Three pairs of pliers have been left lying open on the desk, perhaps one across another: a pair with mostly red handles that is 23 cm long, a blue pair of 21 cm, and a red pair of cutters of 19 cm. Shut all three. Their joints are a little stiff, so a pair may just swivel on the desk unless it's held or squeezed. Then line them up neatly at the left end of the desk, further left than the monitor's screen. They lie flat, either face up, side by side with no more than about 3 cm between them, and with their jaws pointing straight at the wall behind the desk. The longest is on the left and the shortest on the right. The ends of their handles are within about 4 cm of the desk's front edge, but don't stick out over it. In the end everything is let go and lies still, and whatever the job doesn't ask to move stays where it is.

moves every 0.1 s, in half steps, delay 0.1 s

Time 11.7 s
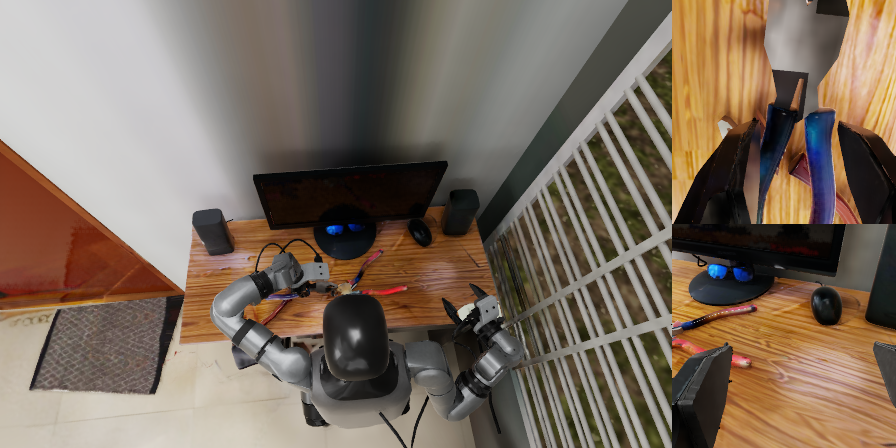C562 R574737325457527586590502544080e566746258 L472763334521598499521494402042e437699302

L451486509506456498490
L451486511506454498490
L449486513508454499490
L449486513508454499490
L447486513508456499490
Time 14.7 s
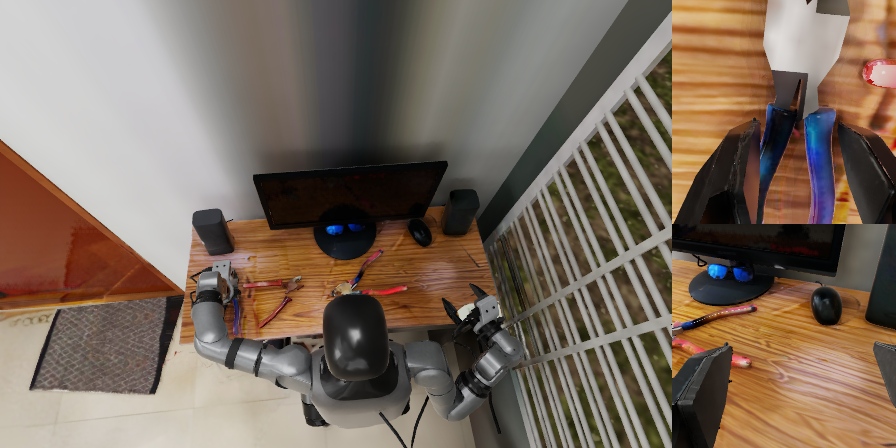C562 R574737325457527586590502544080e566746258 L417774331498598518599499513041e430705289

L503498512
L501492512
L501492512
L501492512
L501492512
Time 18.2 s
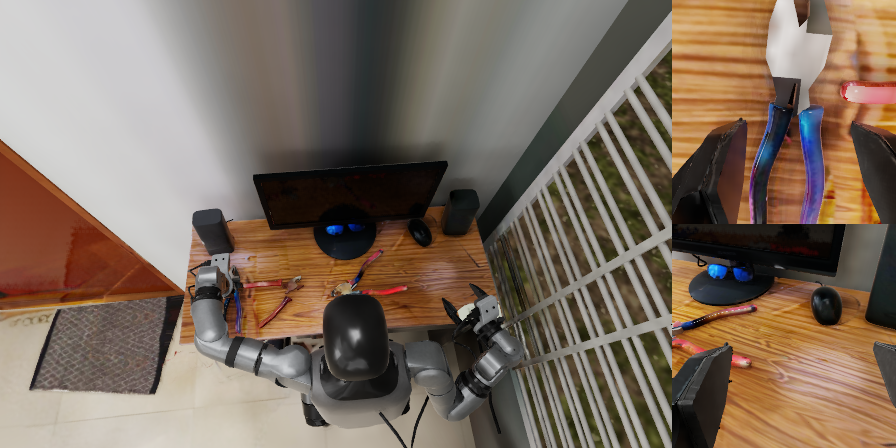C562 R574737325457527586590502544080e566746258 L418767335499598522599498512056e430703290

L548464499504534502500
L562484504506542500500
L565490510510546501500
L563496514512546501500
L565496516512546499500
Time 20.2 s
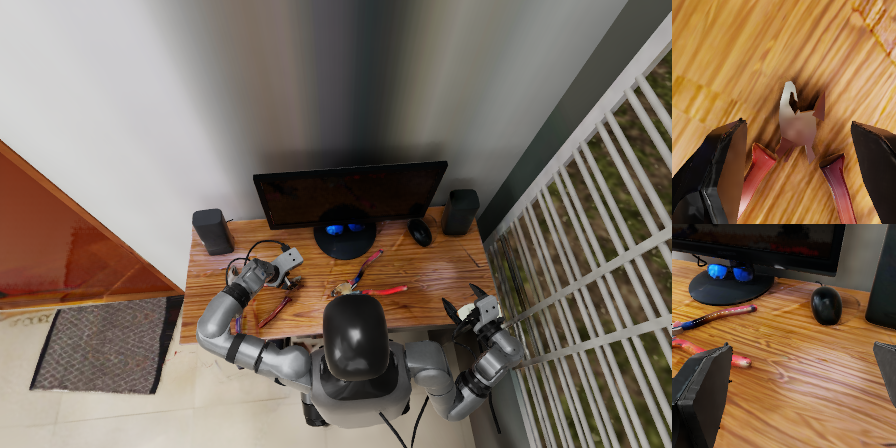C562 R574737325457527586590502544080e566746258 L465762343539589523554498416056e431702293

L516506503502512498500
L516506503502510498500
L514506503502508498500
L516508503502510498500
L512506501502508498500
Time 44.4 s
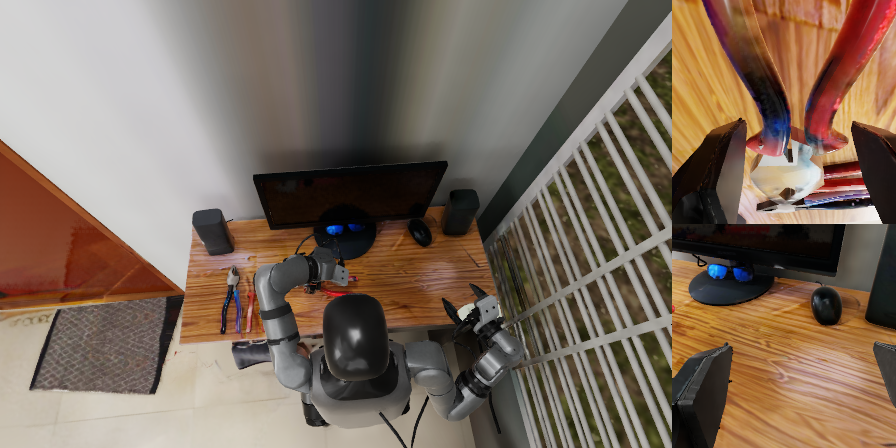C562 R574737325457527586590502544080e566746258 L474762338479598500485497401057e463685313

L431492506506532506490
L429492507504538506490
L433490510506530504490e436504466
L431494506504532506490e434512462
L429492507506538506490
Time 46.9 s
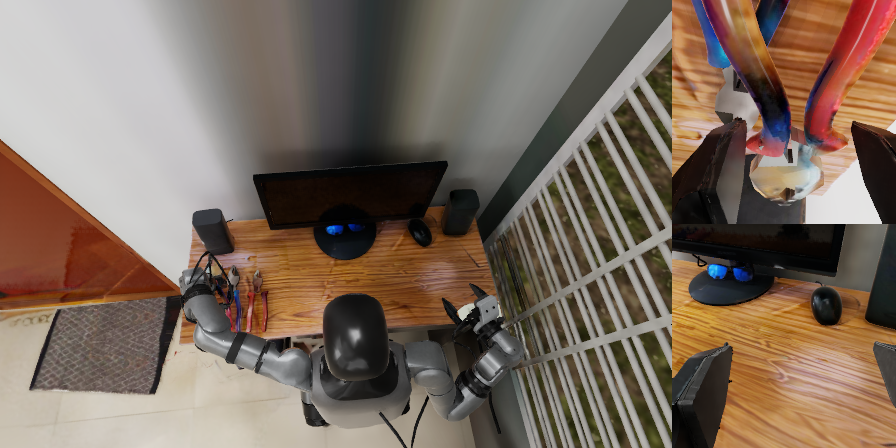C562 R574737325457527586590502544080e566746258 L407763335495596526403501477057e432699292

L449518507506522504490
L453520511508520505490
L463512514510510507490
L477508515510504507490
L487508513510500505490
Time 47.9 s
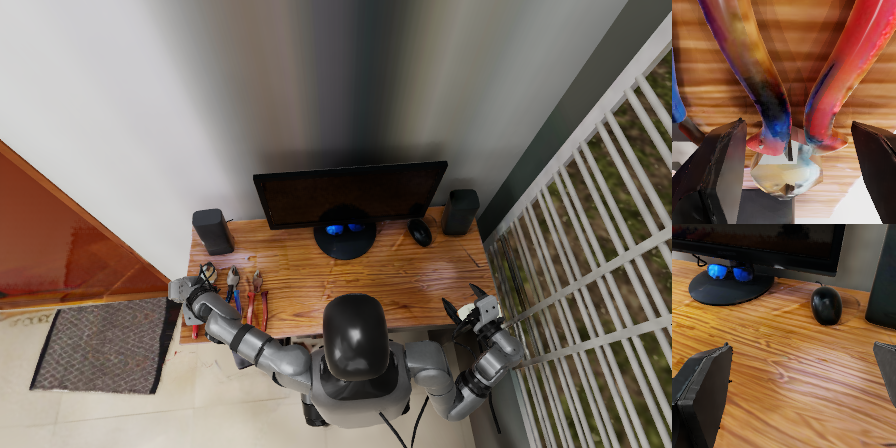C562 R574737325457527586590502544080e566746258 L399774335498596527400500490057e434711299

L489500509506500502490
L489500509506500504490
L491500507506500504490
L496500506
L498500504
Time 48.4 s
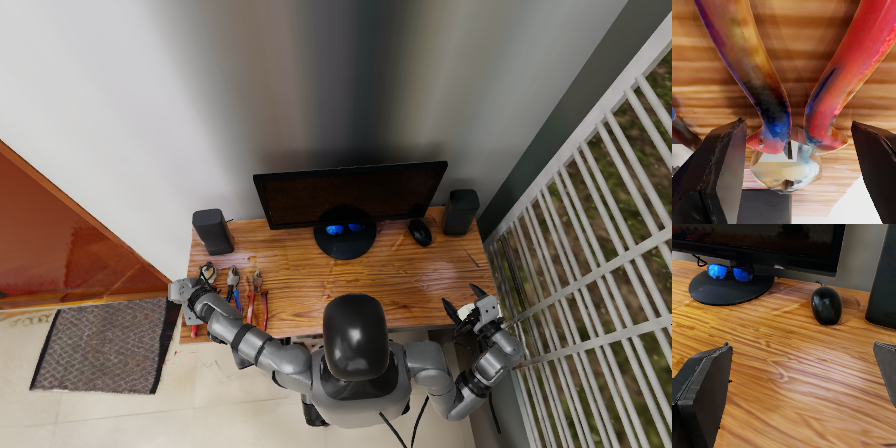C562 R574737325457527586590502544080e566746258 L398775336497595530400500490057e434713299

L498500504
L498500504
L498500504
L498500504
L496500502
L496500502
L496500502
L496500502
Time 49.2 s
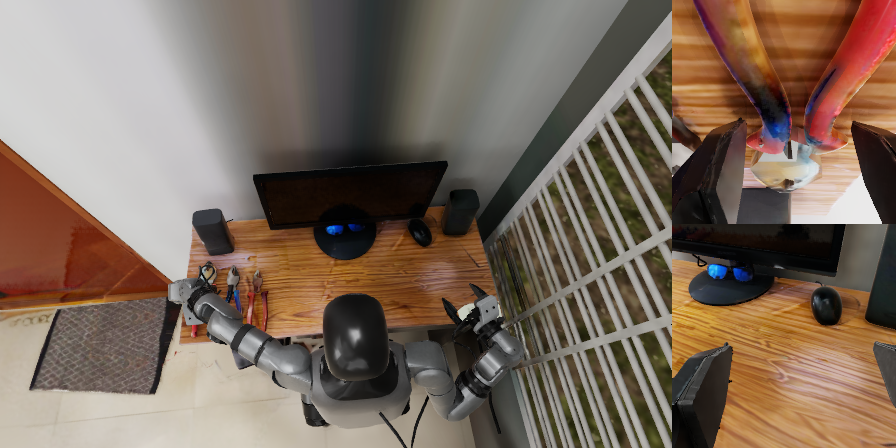C562 R574737325457527586590502544080e566746258 L398775336497595530400500490057e434713299

L496498502
L496500502
hold
L496498502500500502517
L496500502500500502517
L496498502500500502515
L490494501
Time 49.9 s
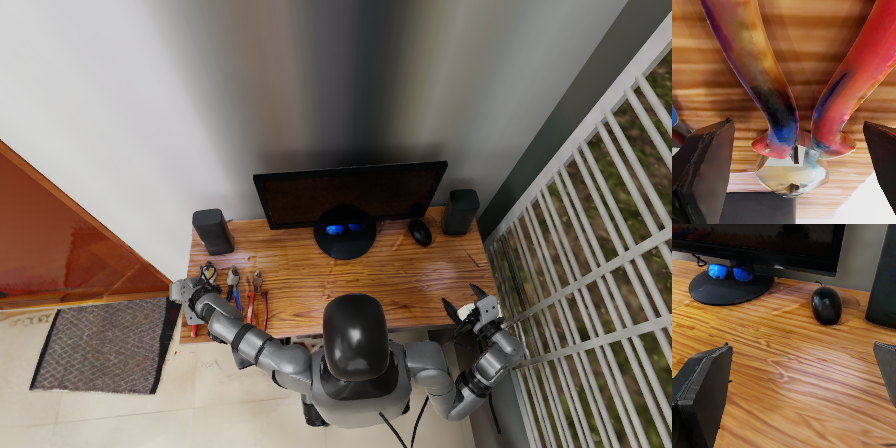C562 R574737325457527586590502544080e566746258 L399776336498596529400501491071e434713299

L490492499
L488492501
L488494499
L488480499
L490466499
L490446497
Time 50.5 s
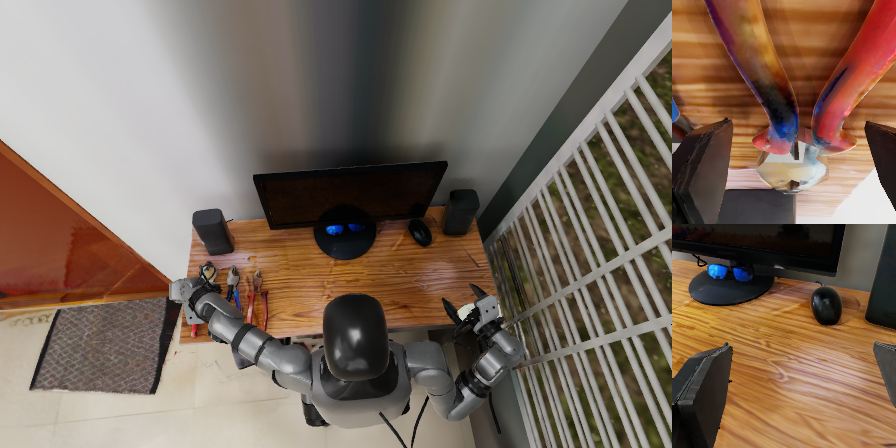C562 R574737325457527586590502544080e566746258 L399774337499595531400502491072e434712299

L487440489496498506500
L486424473496498506500
L489414459496498506500
L492420439494498506500
L499436428488500505500
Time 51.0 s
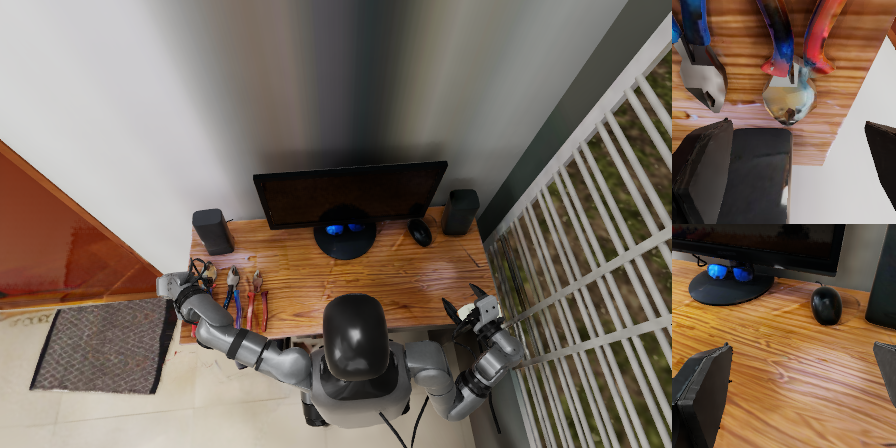C562 R574737325457527586590502544080e566746258 L398756336498594535401502490072e432699293

L498470444486500503500
L494496466488500505500
L495506488492500503500e498506498
hold
L498494504
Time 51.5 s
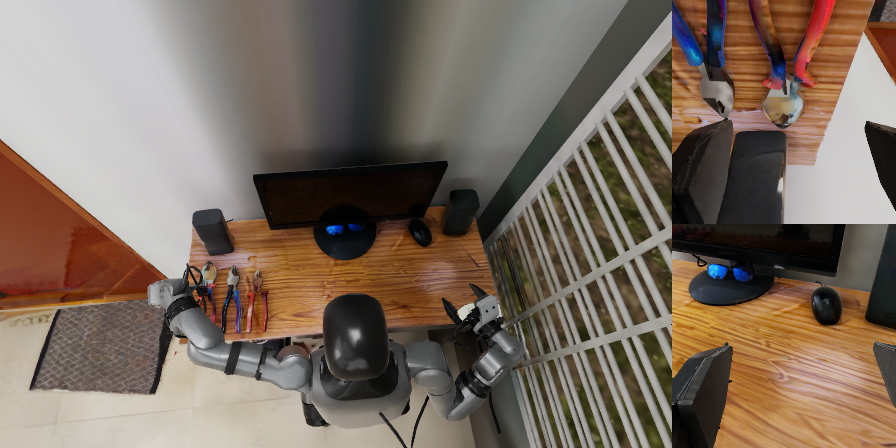C562 R574737325457527586590502544080e566746258 L398751327497595530401500489072e430695284

L497492508
L498496504
L498496504
L498496504
L498496504
L498496504
L498496504
L498496504
L498496504
L498496504
L498496504
L498498504
hold
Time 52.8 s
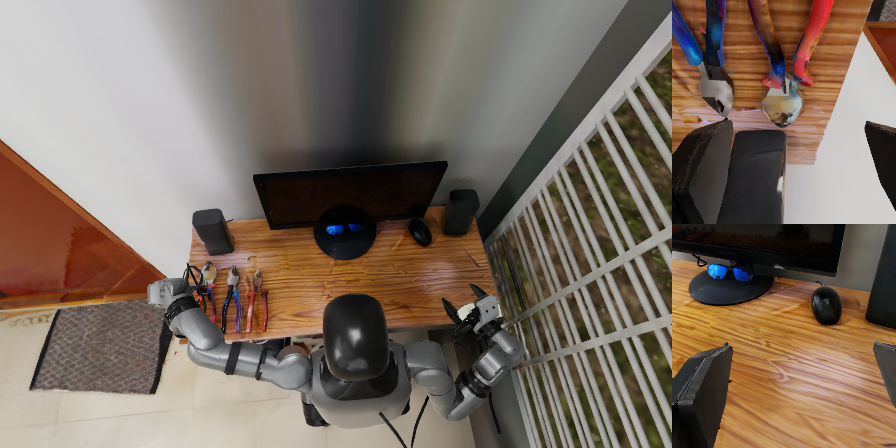C562 R574737325457527586590502544080e566746258 L398750327497595531401500489072e430695284

hold
hold
hold
hold
hold
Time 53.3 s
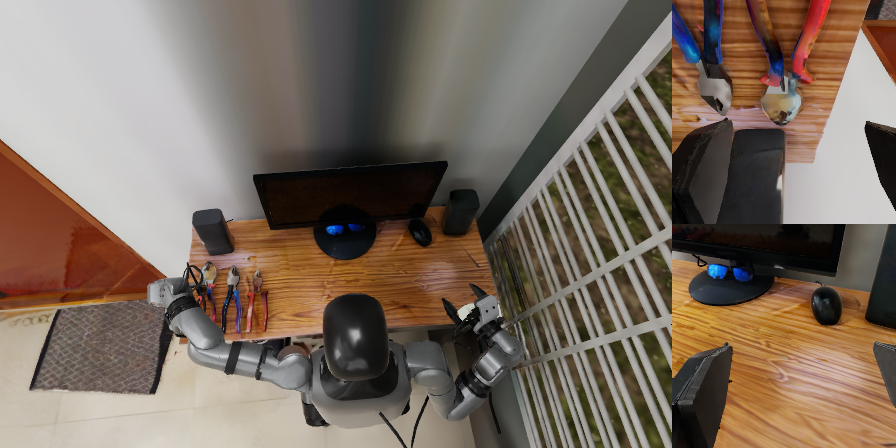C562 R574737325457527586590502544080e566746258 L398750328496595531401500489072e430695284

done
